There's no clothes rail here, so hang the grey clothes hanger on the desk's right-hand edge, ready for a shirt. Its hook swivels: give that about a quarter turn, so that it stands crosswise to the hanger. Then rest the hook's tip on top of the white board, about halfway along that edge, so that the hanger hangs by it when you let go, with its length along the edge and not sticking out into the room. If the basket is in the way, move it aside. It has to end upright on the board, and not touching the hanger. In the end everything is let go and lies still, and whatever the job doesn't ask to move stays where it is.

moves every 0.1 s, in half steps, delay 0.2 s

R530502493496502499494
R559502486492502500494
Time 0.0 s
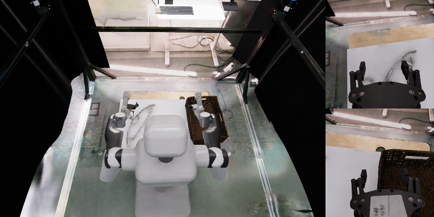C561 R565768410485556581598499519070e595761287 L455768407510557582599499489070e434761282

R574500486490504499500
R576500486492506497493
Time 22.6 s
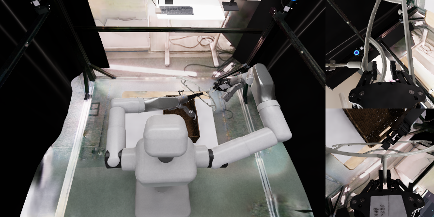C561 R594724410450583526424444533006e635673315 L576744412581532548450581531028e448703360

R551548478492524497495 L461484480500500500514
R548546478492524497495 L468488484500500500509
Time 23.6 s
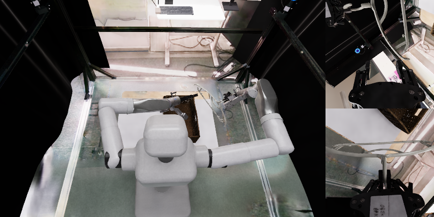C561 R618747402467590527441457568006e640682306 L566740406582532548450581531050e436699357

R551550486486522494495
R550552485486520494495
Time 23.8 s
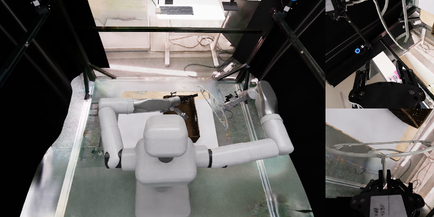C561 R622752401470592525446462575006e640683306 L566740406582532548450581531050e436699357

R552554485484522496495
R550550485484522496495
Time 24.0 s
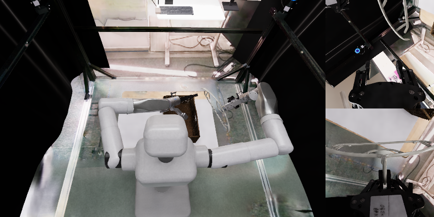C561 R627757400473594523451466580006e639683307 L566740406582532548450581531050e436699357

R550550485486522494495
R552554485486522494495
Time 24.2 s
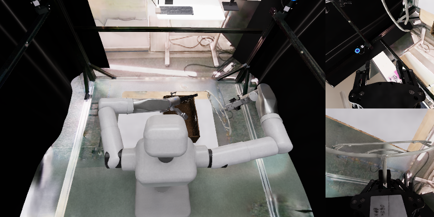C561 R632762398476595520457471585006e639682308 L566740406582532548450581531050e436699357

R551552483486522494495
R548554483483522494495
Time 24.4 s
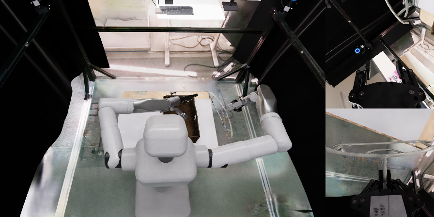C561 R637766397479596518463475590006e639682310 L566740406582532548450581531050e436699357

R547558482483524494495
R543552483486520494495
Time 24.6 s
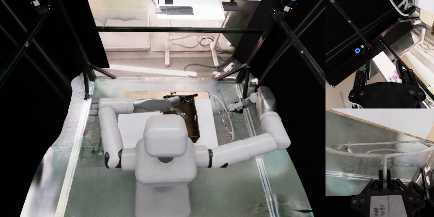C561 R641771396482597515470480593006e638682313 L566740406582532548450581531050e436699357

R516558482487518496495
R493566482486520497495
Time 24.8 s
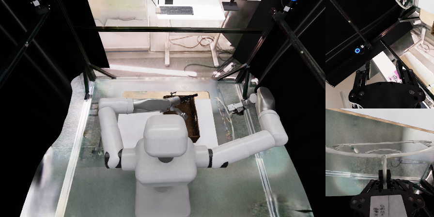C561 R645777395484598511477486596006e636682317 L566740406582532548450581531050e436699357

R486560480487516499495
R477558480489512497495
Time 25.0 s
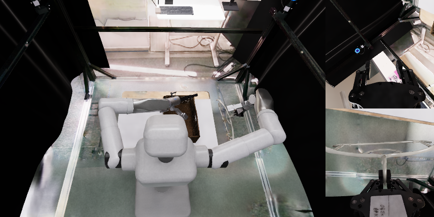C561 R646782394486599508484489598006e636683319 L566740406582532548450581531050e436699357

R468560481489514500495
R462562481489512500495
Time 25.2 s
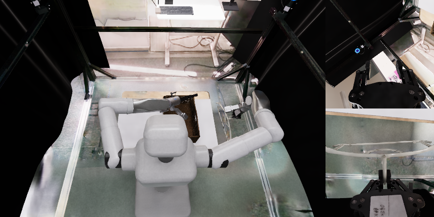C561 R645788392487599505489493599006e635684322 L566740406582532548450581531050e436699357

R469558486492508500495
R470550490494504503495
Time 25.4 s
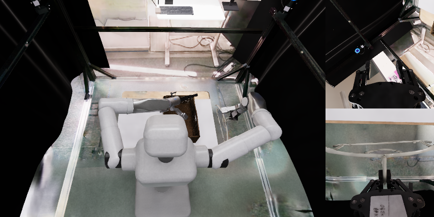C561 R641794391487599502494497600006e634685324 L566740406582532548450581531050e436699357

R476542493
R487528496
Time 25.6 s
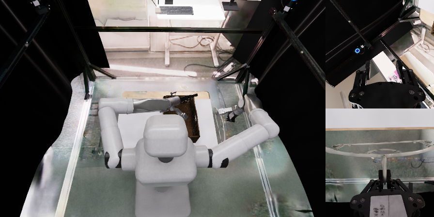C561 R637800389486599500496499600006e632687327 L566740406582532548450581531050e436699357

R489522497499502501495
R487520499
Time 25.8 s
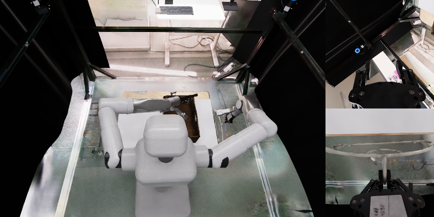C561 R636803389486599500497500600006e632688328 L566740406582532548450581531050e436699357

R490518499500500503495
R493516499
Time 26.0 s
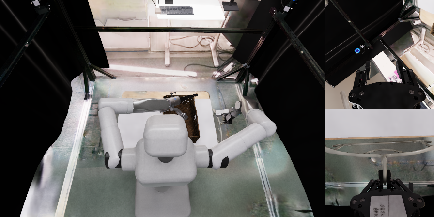C561 R634805389486599500497500600006e631689329 L566740406582532548450581531050e436699357

R496514499
R494514500
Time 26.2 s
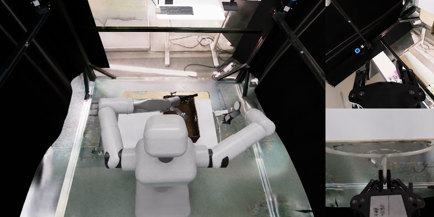C561 R633807389485599500497500600006e631690330 L566740406582532548450581531050e436699357

R493512501
R494512500499502501495
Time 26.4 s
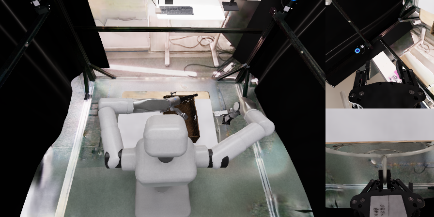C561 R633808389484599500497500600006e631690330 L566740406582532548450581531050e436699357

R497506500
hold
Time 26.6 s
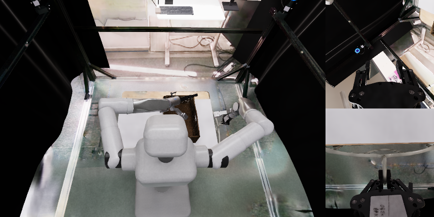C561 R632809389484599500497500600006e630691331 L566740406582532548450581531050e436699357

hold
hold
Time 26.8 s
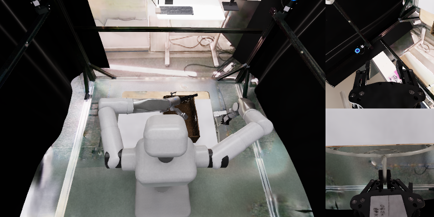C561 R632810389484599499498500600006e630691331 L566740406582532548450581531050e436699357

R496502501
R489502500
R486502500
R484502501
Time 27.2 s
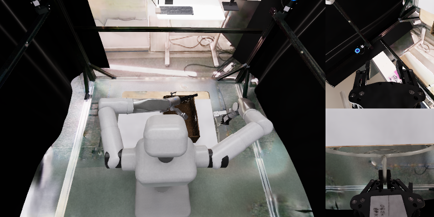C561 R631810389484599499498501600006e630691332 L566740406582532548450581531050e436699357

R484502501
R483502500
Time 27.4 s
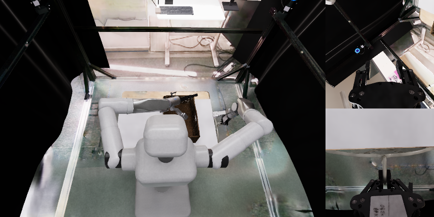C561 R630810389484599499498501600006e630691332 L566740406582532548450581531050e436699357

R484502501
R484502501
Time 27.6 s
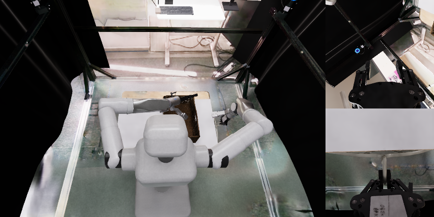C561 R628811389484599499498501600006e630691332 L566740406582532548450581531050e436699357

R484502501
R486502500
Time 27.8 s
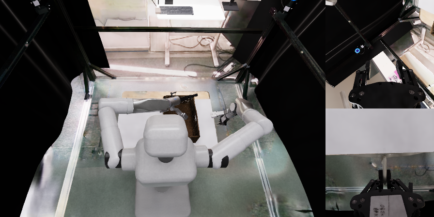C561 R627811389484599499498501600007e630691332 L566740406582532548450581531050e436699357

R487504501
R487506501
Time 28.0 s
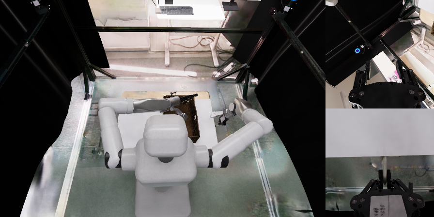C561 R625811388484599499498501600007e629691332 L566740406582532548450581531050e436699357

R487508501
R493510499
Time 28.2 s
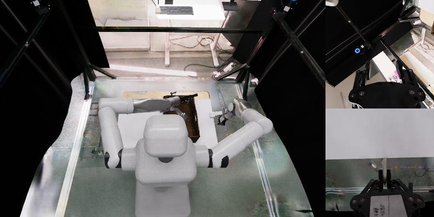C561 R624811389484599499498500600007e629691332 L566740406582532548450581531050e436699357

R497510500
R497508500
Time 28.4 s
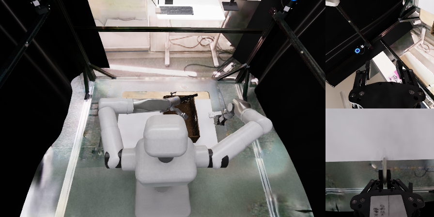C561 R624812389484599499498500600007e629691333 L566740406582532548450581531050e436699357

R499508501
R499508501
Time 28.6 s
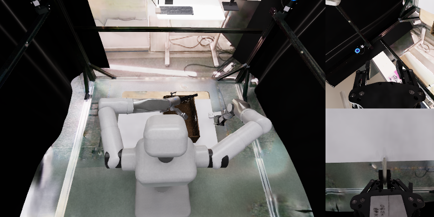C561 R623813388484599499498501600007e629692333 L566740406582532548450581531050e436699357

R499508501
R500508500
